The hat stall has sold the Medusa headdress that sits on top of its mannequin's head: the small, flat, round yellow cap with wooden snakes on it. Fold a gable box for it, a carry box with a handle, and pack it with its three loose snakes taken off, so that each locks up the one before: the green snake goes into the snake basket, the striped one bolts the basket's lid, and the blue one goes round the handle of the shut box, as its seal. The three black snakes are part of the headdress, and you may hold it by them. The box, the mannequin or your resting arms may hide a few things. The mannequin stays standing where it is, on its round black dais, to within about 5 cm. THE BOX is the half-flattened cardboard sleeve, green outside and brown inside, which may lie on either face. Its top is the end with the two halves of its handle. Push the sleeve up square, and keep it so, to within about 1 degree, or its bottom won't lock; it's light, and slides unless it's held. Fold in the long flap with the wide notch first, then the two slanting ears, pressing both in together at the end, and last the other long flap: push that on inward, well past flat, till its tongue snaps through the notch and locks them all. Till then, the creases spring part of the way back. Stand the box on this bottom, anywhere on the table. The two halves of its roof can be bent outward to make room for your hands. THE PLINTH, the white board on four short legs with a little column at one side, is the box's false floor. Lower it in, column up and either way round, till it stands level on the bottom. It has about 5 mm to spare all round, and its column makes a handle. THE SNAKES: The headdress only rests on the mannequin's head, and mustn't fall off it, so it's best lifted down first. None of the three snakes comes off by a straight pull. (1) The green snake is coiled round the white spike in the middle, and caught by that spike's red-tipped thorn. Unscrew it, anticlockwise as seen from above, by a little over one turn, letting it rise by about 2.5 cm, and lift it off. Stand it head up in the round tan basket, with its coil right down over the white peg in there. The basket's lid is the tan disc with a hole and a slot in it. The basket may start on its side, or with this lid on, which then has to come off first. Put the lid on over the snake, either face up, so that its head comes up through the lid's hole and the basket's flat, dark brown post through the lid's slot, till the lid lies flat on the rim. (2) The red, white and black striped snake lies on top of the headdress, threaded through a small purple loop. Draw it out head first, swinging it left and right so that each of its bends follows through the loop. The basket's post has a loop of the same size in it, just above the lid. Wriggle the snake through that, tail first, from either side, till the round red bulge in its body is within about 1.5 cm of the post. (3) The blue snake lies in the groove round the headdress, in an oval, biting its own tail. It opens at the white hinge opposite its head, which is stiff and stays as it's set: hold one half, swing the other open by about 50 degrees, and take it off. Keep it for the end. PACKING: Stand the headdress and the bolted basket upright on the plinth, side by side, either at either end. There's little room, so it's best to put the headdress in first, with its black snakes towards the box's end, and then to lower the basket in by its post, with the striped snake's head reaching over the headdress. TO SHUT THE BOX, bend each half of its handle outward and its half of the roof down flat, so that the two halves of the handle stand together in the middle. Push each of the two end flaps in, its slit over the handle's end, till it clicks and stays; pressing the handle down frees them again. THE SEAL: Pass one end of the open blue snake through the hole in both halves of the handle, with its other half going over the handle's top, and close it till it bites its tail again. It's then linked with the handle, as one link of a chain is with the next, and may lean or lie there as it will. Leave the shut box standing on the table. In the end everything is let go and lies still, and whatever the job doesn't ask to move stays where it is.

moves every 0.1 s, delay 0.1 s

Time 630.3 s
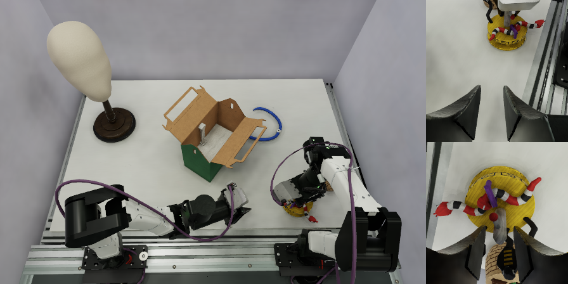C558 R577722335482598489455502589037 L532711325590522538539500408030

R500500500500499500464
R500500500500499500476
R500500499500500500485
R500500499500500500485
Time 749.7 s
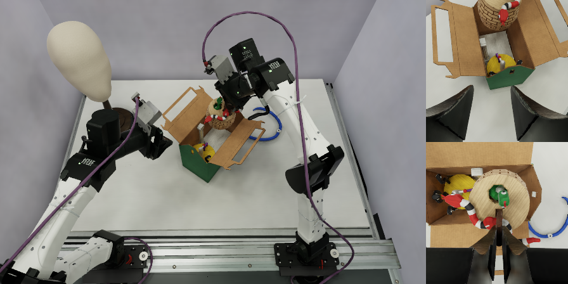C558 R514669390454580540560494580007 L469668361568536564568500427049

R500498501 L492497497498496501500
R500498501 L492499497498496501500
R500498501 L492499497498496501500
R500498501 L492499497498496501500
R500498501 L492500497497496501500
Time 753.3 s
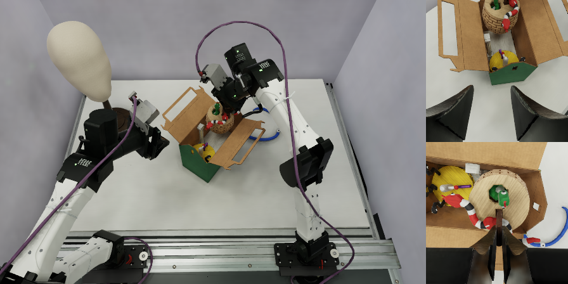C558 R513680394455584531547493588007 L466667361565538566572500430049

R499527502493497497494
R499528502492497497494
R499527501493497497494
R499526499494497498494
R498526499495497498494
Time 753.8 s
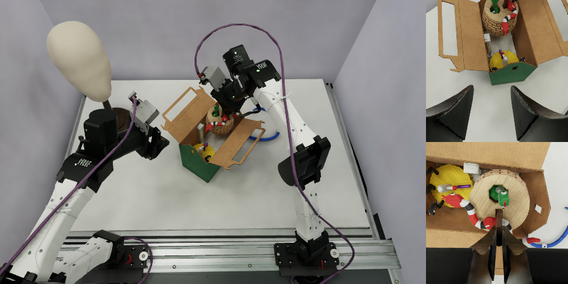C558 R513683395456585529547494588007 L466667361565538566572500430049

R498527498495497498494
R498520498496497499494
R497515499498497500494
R497513498499497500494
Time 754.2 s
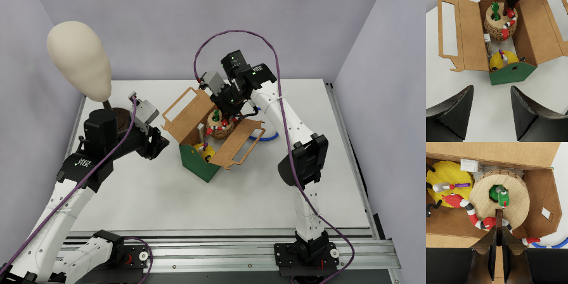C558 R512689395457587526547496588007 L466667361565538566572500430049

R498513497498497500494
R499510496
R499507497
R498508496
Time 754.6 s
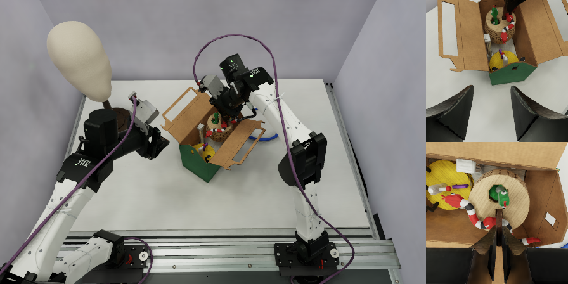C558 R512693396458587525547497588007 L466667361565538566572500430049

R498507496
R498507496
R498507497
R499509496
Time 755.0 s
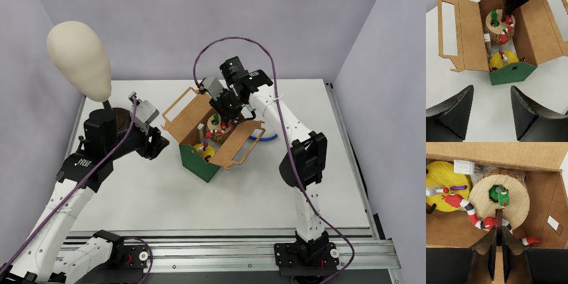C558 R512695396458587525547497588007 L466667361565538566572500430049

R499508496
R499508496
R499508496
R499508496
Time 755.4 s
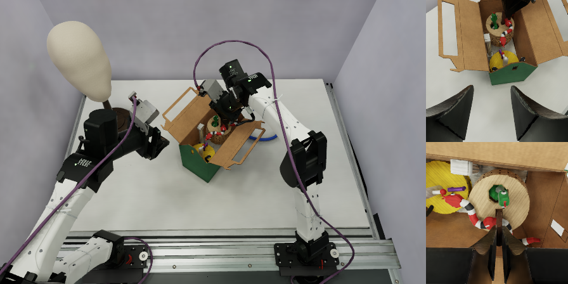C558 R512698396458587525547497588007 L466667361565538566572500430049

R499508496
R499508496
R500508496
R500508496
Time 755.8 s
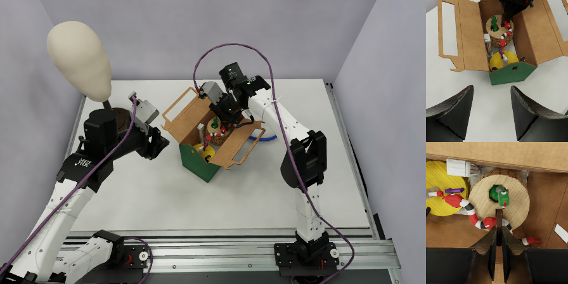C558 R512701396458587525547497588007 L466667361565538566572500430049

R500507496
R500507497
R500508496
R500509496
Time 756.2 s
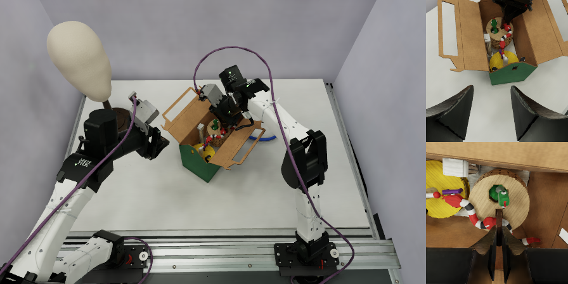C558 R512704396458587525547497588007 L466667361565538566572500430049

R500508496
R500505496
R500505496
R500505496
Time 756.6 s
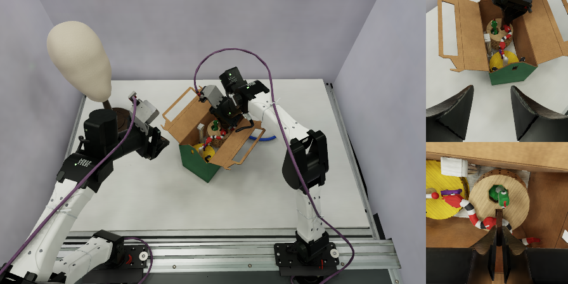C558 R512705396457587526547497588007 L466667361565538566572500430049

R500505496
R500505496
R500505496
R500505495
R500506495
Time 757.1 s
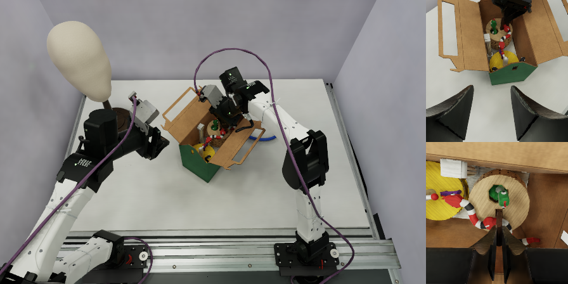C558 R512705396457586527547496588007 L466667361565538566572500430049

R500505494498498500494
R501505494
R501506495498498500494
R501505495498498500494
R500506495497498500494
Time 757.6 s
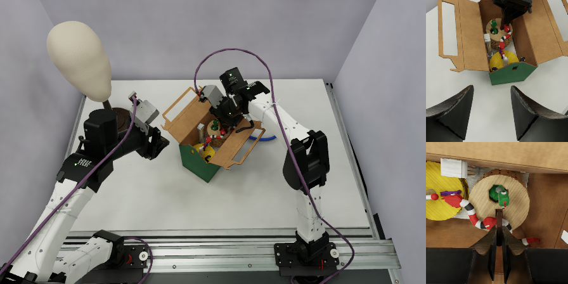C558 R512705396457586527547496588007 L466667361565538566572500430049

R500506495497498500494
R500506495497498500494
R500506495497498500494
R500506495497498500494
R499506495497498500494
R499506494497497500494
R499505495497498500494
R500505495497498500494
R500506495497498500494
R500506495498498500494
R500505495498498499494
R500506495498498499494
R500505495497498499494
R501506496497498499494
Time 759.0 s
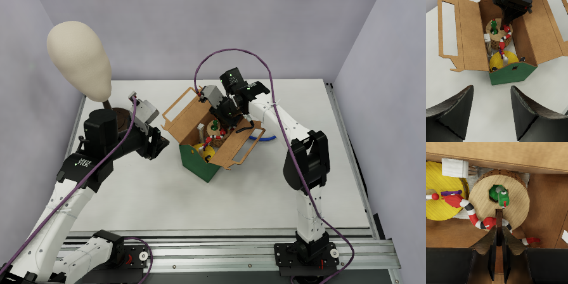C558 R512704396456586527547496588007 L466667361565538566572500430049

R501501499499499500516
R500497501501500500516
R500497501501500500515
R500498499
R503485496498500499500
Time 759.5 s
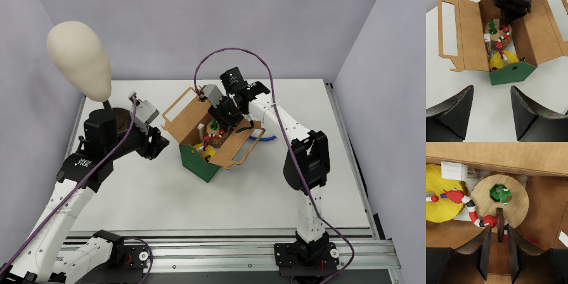C558 R511704397456585528547495588021 L466667361565538566572500430049

R505471494497499499500
R507458491496499498500
R507468490495499498500
R511479483490502499500
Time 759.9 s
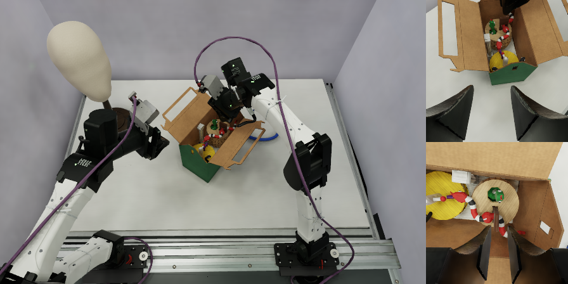C558 R510690398453582533547491588021 L466667361565538566572500430049

R515490479484505499500
R515493480484506500500
R516493484484512505500
R518502483482516508500
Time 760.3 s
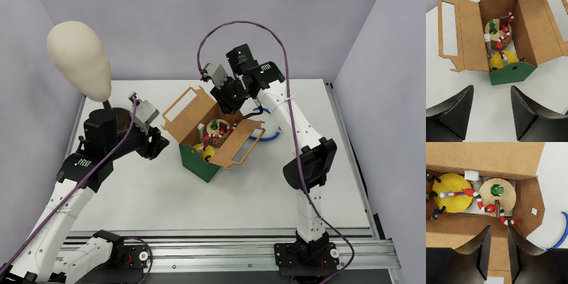C558 R512679396451580534549494587021 L466667361565538566572500430049

R519503482480519511500
R518494482482521514500
R515485485485522517540
R512483487487523518540
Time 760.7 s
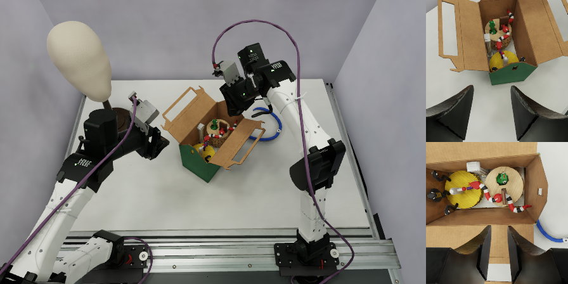C558 R518678392449580531563510577027 L466667361565538566572500430049

R510485488487523518540
R510488490487523518521
R511491491486522519516
R512493491485521520507
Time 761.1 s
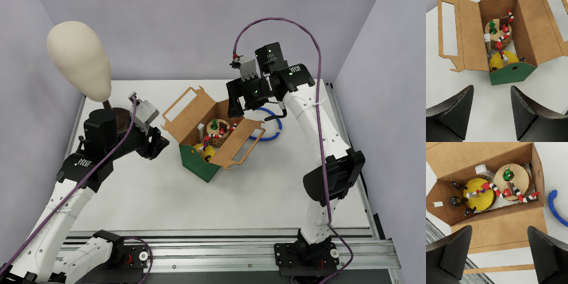C558 R522671388443574537575527560076 L466667361565538566572500430049

R514497490484519521500 L497503513494497497460
R515499488484517522500 L495506526489494493460
R516502486484515523500 L493508538484491490461
R516503486484513524500 L493511542481490488489
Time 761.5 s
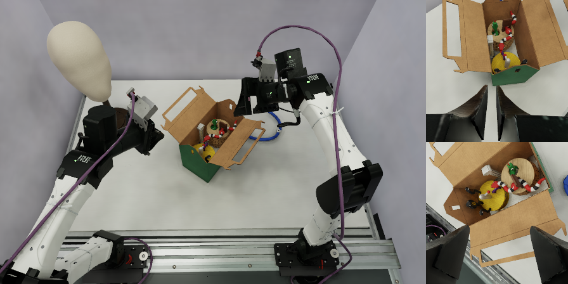C558 R528669384438567541578547541080 L465666365563539567574496433008

R516502486485512525500 L496511541481490487500
R515502487485512526500 L497506539482491486500
R515502486485511526500 L497500538483491485500
R515501486485511526500 L496502538482490485500
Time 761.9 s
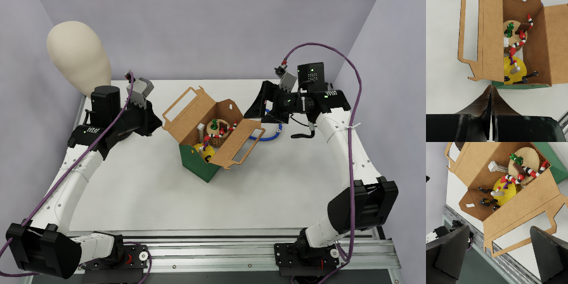C558 R535670379431557544571567523080 L462671379558547566581477445000

R516500486485511526500 L495508537480490485500
R516500486484511526500 L495511535479490486500
R516500485484510526500 L495512535478490486500
R516501486484510526500 L495512536478490485500
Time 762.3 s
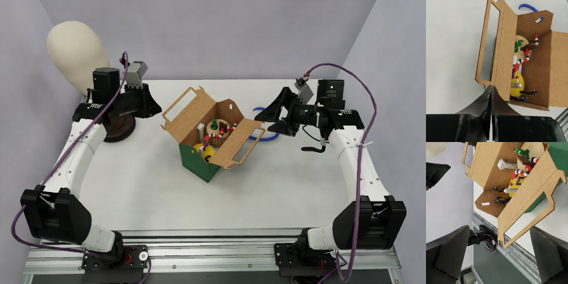C558 R541669373426546549555583507080 L460673393556551565583460460000

R515505487484509525500 L498519534480491486500
R514508488485508523500 L501525531481492487500
R510508492487506520500 L503526523484493489500
R504516497490503515500 L506525515488496492500
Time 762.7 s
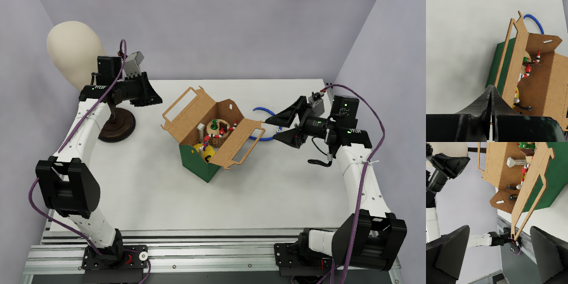C558 R547670369423535554537593492080 L459678405555556562581447476000

R498520502493501510500 L506521508493498494500
R496525504494500507500 L506516506497499496500
R496524505495500505500 L507514506499500496500
R497521505495500504500 L507518506499501497500
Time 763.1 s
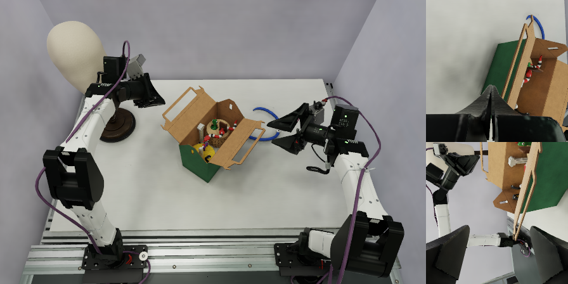C558 R547675368423531555528595487080 L460683408555558560580442483000

R497519504495499503500 L506522504498501498500
R496519504495499503500 L506523503497501498500
R496521503494499503500 L506522502498501498500
R495523503493499503500 L507520502
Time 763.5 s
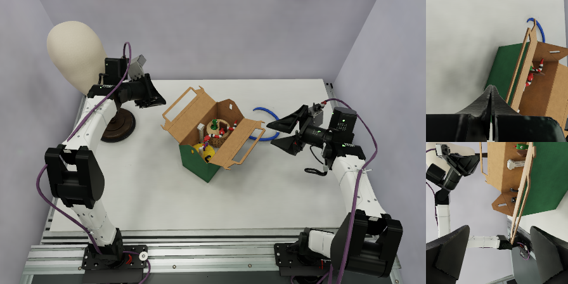C558 R547677369423529557527596489080 L460685410555558560579441484000

R495523503493499502500 L507520502
R496521503493498502500 L507517502
R497519503493499502500 L507515501
R498518503493499502500 L506514500498501499500
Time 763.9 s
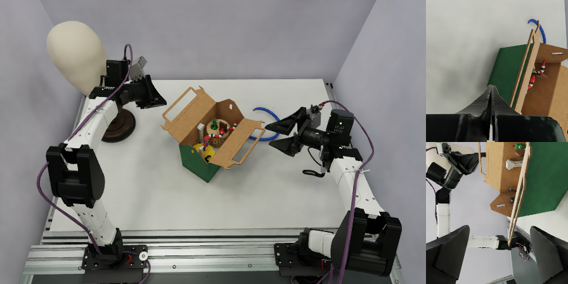C558 R546679369422528556526596489080 L460687411555557561579441484000

R498517501493499502500 L506513499498501499500
R498516501492499502500 L506514498497501499500
R498516501492499502500 L505514498497501499500
R498516501492499502500 L505514498497501499500
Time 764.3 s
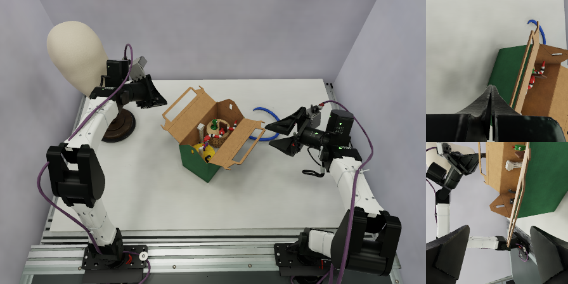C558 R546679370422527557526596490080 L461687411555557561579441484000

R498516501492499502500 L505514498497501499500
R498516501492499502500 L505514498497501499500
R498516501492499502500 L505514498497502499500
R498516501492499501500 L505513498498502499500
R498515500492499501500 L504509499
R498512499494499501500 L503504499
R498511499494499501500 L503501499
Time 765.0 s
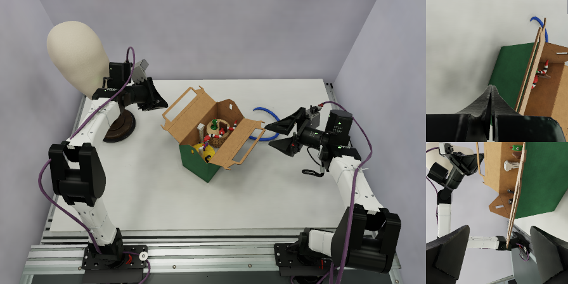C558 R546680370422528556526596488080 L461691411555558559579441485000

R498511499494499501500 L503501499
R497511499494499501500 L503501498
R498511499494499501500 L503501498
R498511499494499501500 L503501498
R498511499494499501500 L503501498
R498511499494499501500 L503501498
R498511499494499501500 L503501498
R498510499494499501500 L503501498
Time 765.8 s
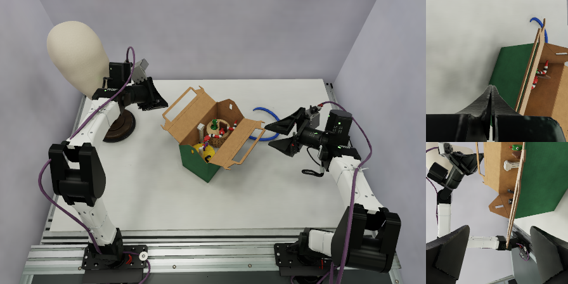C558 R546681370422528556526596487080 L461691411555558560579441485000

R498508498495499501500 L503501498
R499504498497499501500 L502500499
R499502498
R500502498
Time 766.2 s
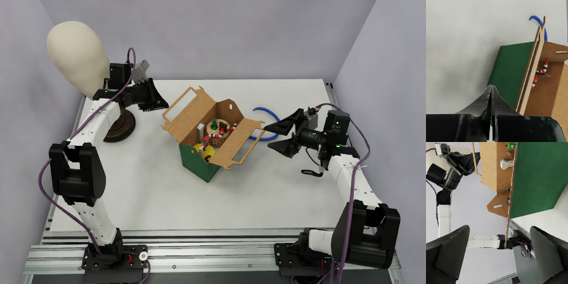C558 R546682370422530555525595484080 L462691410556558559578440484000

R500502498
R488506506
R476510513
R466514520
R465514527501503499500
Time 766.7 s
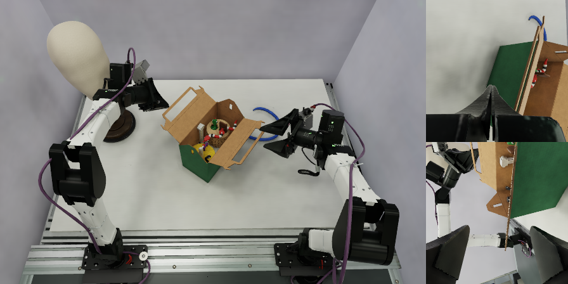C558 R541685371419530551525595483080 L462691410557558559578440484000

R469510533503506499500
R470508536504507499500
R481498530503507498500 L510494494
R491487524503507496500 L520489488501501501500
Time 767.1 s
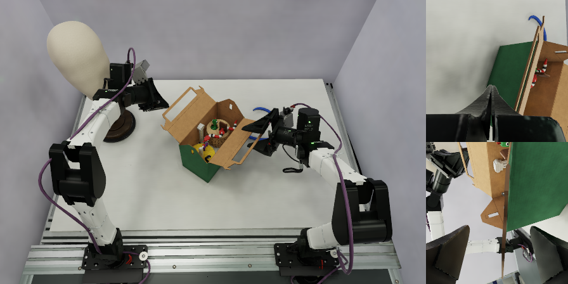C558 R529692376419533548526594479080 L462691410557558559578440484000

R498473521503506494500 L523483485505505506500
R499467520503505493500 L520475486510508510500
R496470515501504492500 L512469487514510514500
R495477511499503491500 L509466487516512517500
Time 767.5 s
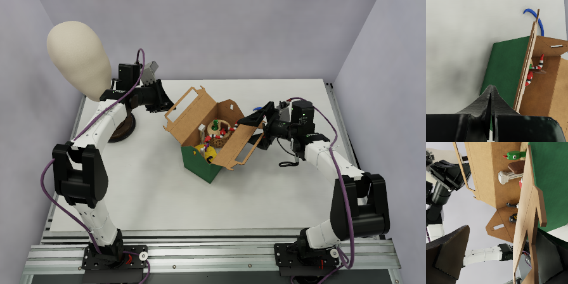C558 R527687381422536550529593478080 L469690407559558556578442478000

R493481510498503491500 L507465489518513518500
R492481512498502492500 L505465490520513519500
R489483514499502492500 L504466489520513519500
R488485516499502492500 L504467489520513519500
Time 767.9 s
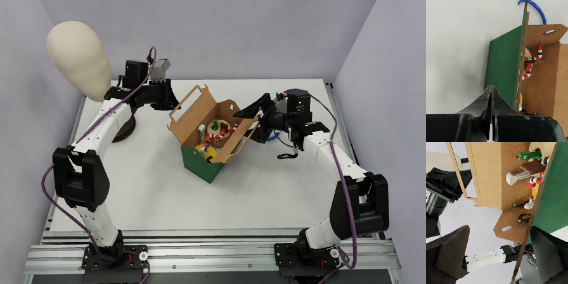C558 R523682382424543549534590474080 L474685404560558555580456460000

R487487517499502492500 L505467489520513519500
R486488517499502493500 L505468488520513519500
R486491518500502493500 L505470488521513519500
R486492518500503493500 L505471488521513519500
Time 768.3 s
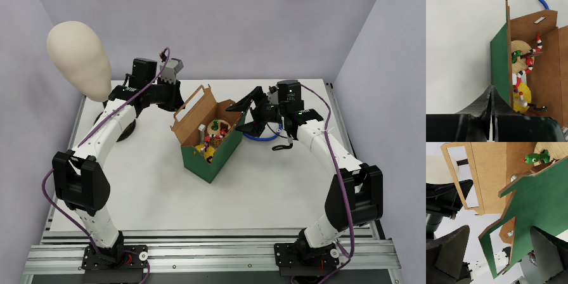C558 R518680386426549547539587471080 L479682401560559554578474443000

R486494518501503495500 L512471483518510516500
R486495518502503496500 L520472478515507513500
R490495516503503498500 L518475480512503510500
R495494514503503499500 L519481478509500507500
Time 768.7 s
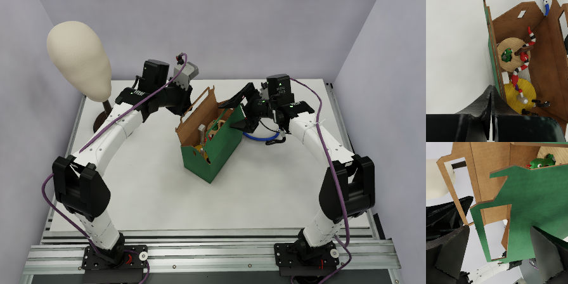C558 R513681389428553545544585469080 L487678396560559554571491430000

R499491511503503499500 L518488479507497505500
R501489511504503499500 L519494479505496504500
R508483505504503499500 L503486477502493504500
R516478499504503500500 L483474479500490504500
